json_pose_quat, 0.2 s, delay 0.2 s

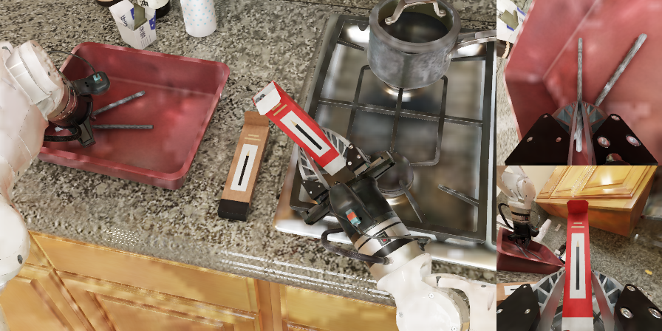R 556 -31 143, 82 53 20, 36 -76 53, 38. L 717 378 20, 53 1 -85, -74 -49 -46, 6. Camera -13 -19 839, 60 9 -79, 6 -100 -7
{"right": {"position": [0.556, -0.031, 0.143], "rotation": [0.002, 0.530, 0.343, 0.776], "gripper": 0.038}, "left": {"position": [0.717, 0.378, 0.020], "rotation": [0.144, -0.832, 0.483, -0.233], "gripper": 0.006}}

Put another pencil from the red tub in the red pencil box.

{"right": {"rotation": [0.002, 0.531, 0.343, 0.775], "gripper": 0.024}, "left": {"position": [0.704, 0.355, 0.077], "rotation": [0.176, -0.807, 0.516, -0.228], "gripper": 0.000}}
